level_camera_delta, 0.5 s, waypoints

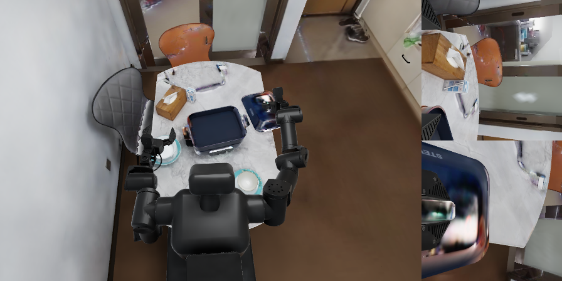R 374 1197 941, -22 69 69, 96 1 29, 28. L -244 1019 656, 12 23 97, 99 2 -13, 108. Camera 1293, 1 87 49, 100 -1 0

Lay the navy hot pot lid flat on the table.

R499534498499499499472
